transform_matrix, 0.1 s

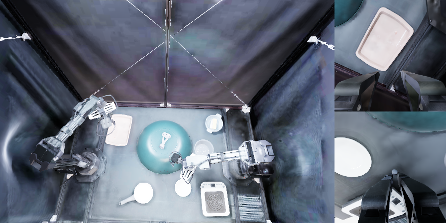R -34 -156 79, -4 -14 -99, 87 -50 4, 6. L 244 350 207, 2 0 -100, -48 88 -1, 35. Camera -213 4 1236, 44 -1 -90, 2 -100 2
right matrix: 0.498 0.867 -0.035 -0.034 0.856 -0.498 -0.139 -0.156 -0.138 0.039 -0.990 0.079; gripper: 0.006
left matrix: -0.878 -0.478 0.021 0.244 -0.478 0.879 0.000 0.350 -0.018 -0.010 -1.000 0.207; gripper: 0.035

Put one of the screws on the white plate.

right matrix: 0.190 0.982 -0.004 -0.085 0.981 -0.190 -0.048 -0.120 -0.048 0.005 -0.999 0.073; gripper: 0.001
left matrix: -0.878 -0.478 0.021 0.244 -0.478 0.878 0.000 0.350 -0.018 -0.010 -1.000 0.207; gripper: 0.036
